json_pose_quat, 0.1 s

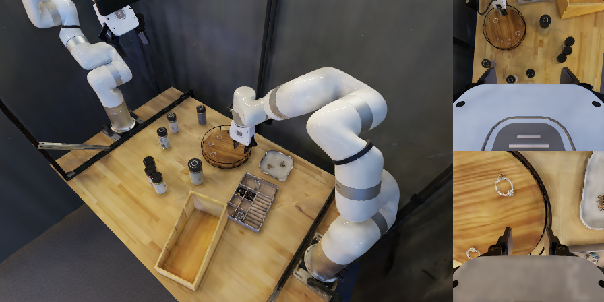R 201 -54 80, 0 0 -100, 6 -100 0, 44. L 39 278 488, 6 -41 -91, -100 -7 -3, 89. Camera -386 -436 895, 50 40 -77, 62 -79 0
{"right": {"position": [0.201, -0.054, 0.080], "rotation": [0.002, -0.999, -0.032, 0.001], "gripper": 0.044}, "left": {"position": [0.039, 0.278, 0.488], "rotation": [0.134, 0.711, -0.670, 0.166], "gripper": 0.089}}

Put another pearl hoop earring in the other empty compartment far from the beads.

{"right": {"position": [0.244, -0.023, 0.065], "rotation": [0.002, -0.999, -0.050, 0.001], "gripper": 0.045}}
